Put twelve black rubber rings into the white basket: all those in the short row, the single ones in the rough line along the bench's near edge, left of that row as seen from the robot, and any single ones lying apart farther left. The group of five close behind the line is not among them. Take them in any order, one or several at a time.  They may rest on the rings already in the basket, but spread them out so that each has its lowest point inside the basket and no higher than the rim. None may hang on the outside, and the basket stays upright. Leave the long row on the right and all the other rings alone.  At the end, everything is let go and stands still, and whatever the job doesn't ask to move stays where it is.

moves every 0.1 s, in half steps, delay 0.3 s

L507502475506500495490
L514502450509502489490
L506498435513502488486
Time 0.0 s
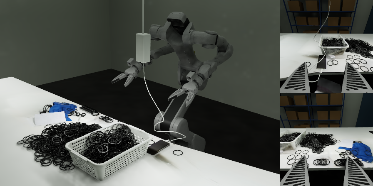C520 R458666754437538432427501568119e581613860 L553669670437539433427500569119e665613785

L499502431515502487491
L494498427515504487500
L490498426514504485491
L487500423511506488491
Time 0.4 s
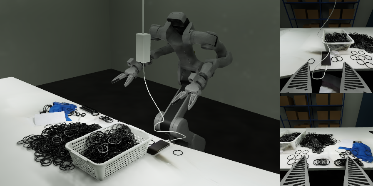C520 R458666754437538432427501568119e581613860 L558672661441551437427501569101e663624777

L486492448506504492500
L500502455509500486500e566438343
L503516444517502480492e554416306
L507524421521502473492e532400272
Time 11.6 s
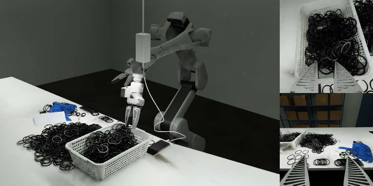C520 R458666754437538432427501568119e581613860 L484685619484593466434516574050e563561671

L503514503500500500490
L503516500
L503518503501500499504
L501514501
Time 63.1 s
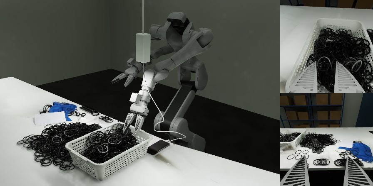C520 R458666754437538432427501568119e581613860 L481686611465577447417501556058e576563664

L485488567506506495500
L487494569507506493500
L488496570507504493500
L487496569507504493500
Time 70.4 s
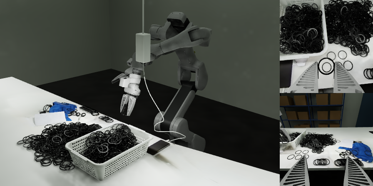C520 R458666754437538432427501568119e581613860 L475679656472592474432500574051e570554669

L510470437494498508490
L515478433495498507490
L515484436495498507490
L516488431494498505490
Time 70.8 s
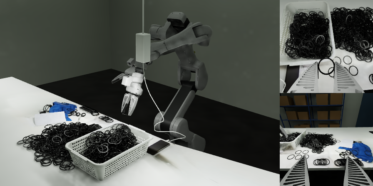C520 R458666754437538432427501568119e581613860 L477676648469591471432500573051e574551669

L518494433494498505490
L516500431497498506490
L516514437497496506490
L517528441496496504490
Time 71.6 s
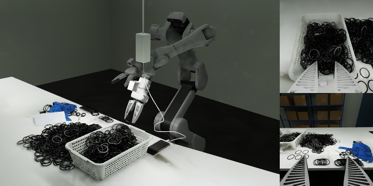C520 R458666754437538432427501568119e581613860 L483678623464586465431500572051e583554664

L505522488
L502518493
L500518492
L502518493e503520494
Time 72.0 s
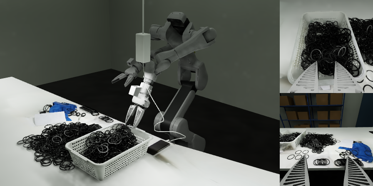C520 R458666754437538432427501568119e581613860 L484683620462585463430500572051e583558663

L500516494e505518493
L506518495
L506512495
L502508496
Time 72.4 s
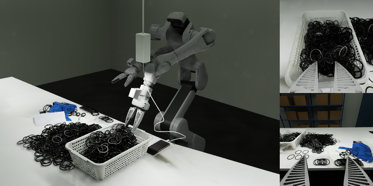C520 R458666754437538432427501568119e581613860 L483686619462585463431500572051e582560663

L500510497
L500510497
L500506497
hold
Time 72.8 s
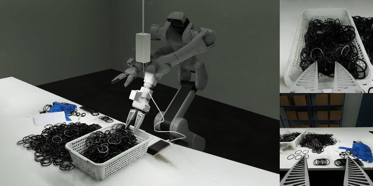C520 R458666754437538432427501568119e581613860 L484689618462585463430500572051e582562662

hold
hold
hold
hold
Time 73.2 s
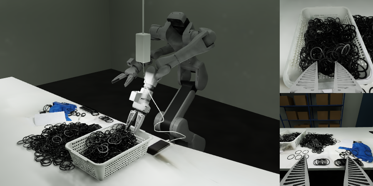C520 R458666754437538432427501568119e581613860 L484689618462585463430500572051e582562662

hold
L499488501499500501514
L498476504499500501509
L486456532500500500506
L471442561
L464450573503502500520
L467466565503502500520
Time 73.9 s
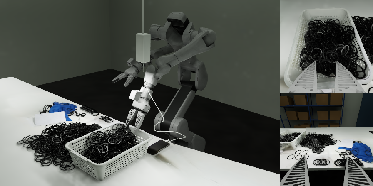C520 R458666754437538432427501568119e581613860 L484686620462585462430501571059e582561663

L471482564504502499511
L470490568
L470496568503502497500
L469500571
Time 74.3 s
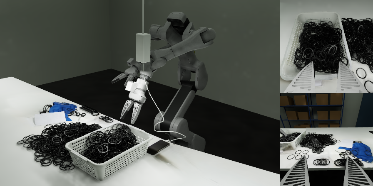C520 R458666754437538432427501568119e581613860 L477679633462585464431500572078e580557664

L469502571504502496500
L471504572504502496500
L472502568503502497500
L474502569504502496500
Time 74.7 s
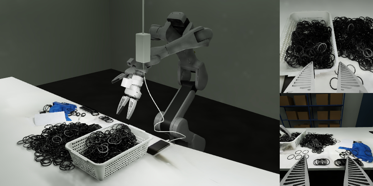C520 R458666754437538432427501568119e581613860 L471678646463586466432500573078e574556667

L472504571504502496500e456486532
L471502569503502497500e453484534
L467498568503502497500
L468502566
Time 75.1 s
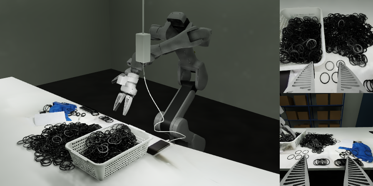C520 R458666754437538432427501568119e581613860 L465679659465588468432500574078e566556671

L473514565503502497500
L475520568506502497500
L475526565506502497500
L476530562504502496500e457514536
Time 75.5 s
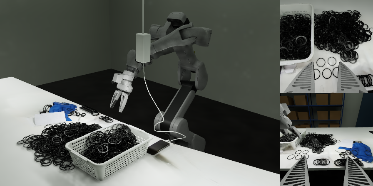C520 R458666754437538432427501568119e581613860 L459679671465589470434500575078e557556677

L478534563504500496500e455518540
L476534560503502497500
L477540561504502496500
L478542563504500496500
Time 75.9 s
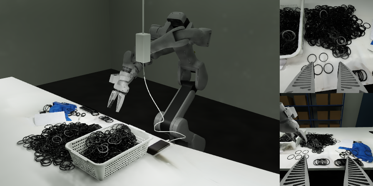C520 R458666754437538432427501568119e581613860 L453684683466590472434499575078e550560683

L481542563504502496500
L481542563504502496500
L480542561504502496500
L481544566506502495500
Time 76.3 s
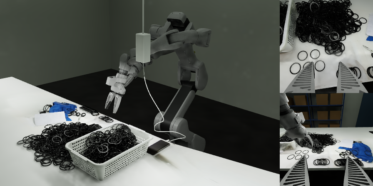C520 R458666754437538432427501568119e581613860 L448692693468591474435499576078e542565690

L483544564506502495500
L484540560
L492528545e488536519
L495524537e492534512
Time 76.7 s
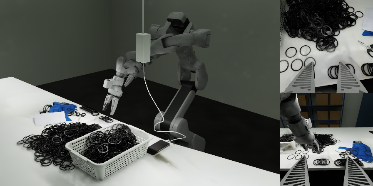C520 R458666754437538432427501568119e581613860 L443700704469592476436498577078e537573697

L497528527
L496526528503502497500
L495518524
L496514520
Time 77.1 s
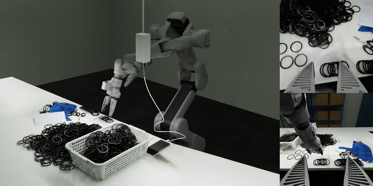C520 R458666754437538432427501568119e581613860 L441705711470593477436498576078e534579702

L499514514
L502514509
L503512506
L500512506
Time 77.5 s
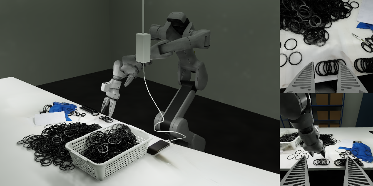C520 R458666754437538432427501568119e581613860 L439708714470593478436497577078e533582706

L500512506e500518503
L501512507e501518501
L505512506
L506504500
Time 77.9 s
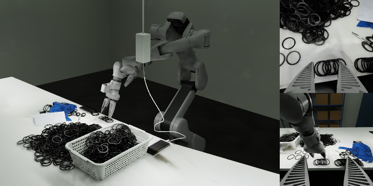C520 R458666754437538432427501568119e581613860 L438710715469593478436497577078e532584707

hold
hold
hold
hold
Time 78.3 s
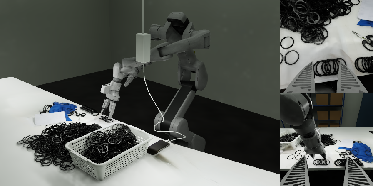C520 R458666754437538432427501568119e581613860 L439711715470593479436497577078e533585707

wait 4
L503504503500492500500
L507508505500484500500
L505516509501488499500
L504522510
L502524509
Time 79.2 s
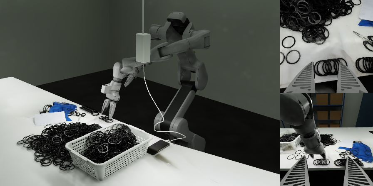C520 R458666754437538432427501568119e581613860 L440711715471593476433498574078e532586708

L502526509
L503520506
L503514506
L504508502500500500491
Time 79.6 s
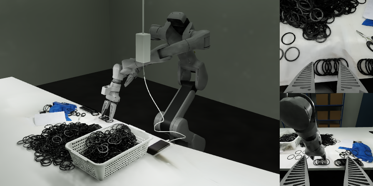C520 R458666754437538432427501568119e581613860 L440715715472593476431498572078e532589710

L507504496500500500491
L509502492500500500487
L508500488499500501492
L508500488499500501487
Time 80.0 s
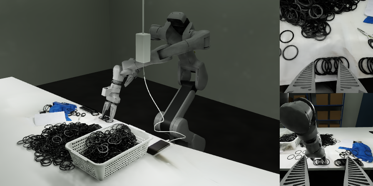C520 R458666754437538432427501568119e581613860 L441717716473593477431498573068e532589710

L509500486500498500492
L509500486500498500488
L508500488500498500492
L509500489499498501487
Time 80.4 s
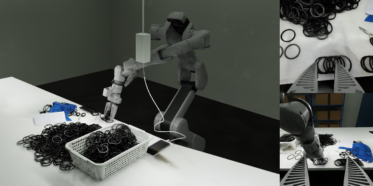C520 R458666754437538432427501568119e581613860 L443717715473593477432498573050e533589707

L511500488499498501492
L509502486500500500487
L509502486500500500491
L509502489500500500488
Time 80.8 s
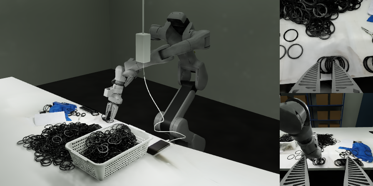C520 R458666754437538432427501568119e581613860 L444716713472593477431498573035e534588704

L508502488500500500492
L503500489
L500500494
L500500494499498501527
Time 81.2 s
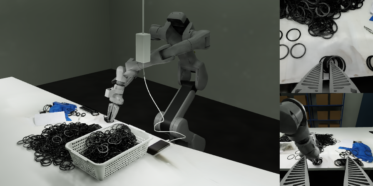C520 R458666754437538432427501568119e581613860 L447717711473594477431498573015e535588702

L503500492499498501527
L506500489499500501515
L506498489
L503502492
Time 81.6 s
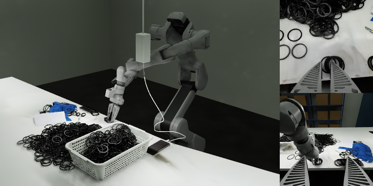C520 R458666754437538432427501568119e581613860 L447717711473593477431498573039e535587700

L499504493
L497506497e495494507
L497506497e497494508
L496500501
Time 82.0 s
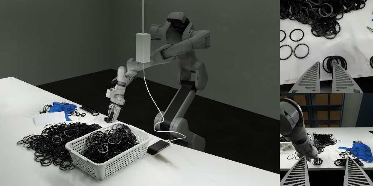C520 R458666754437538432427501568119e581613860 L448717710472593477432498573040e536587699

hold
hold
hold
hold
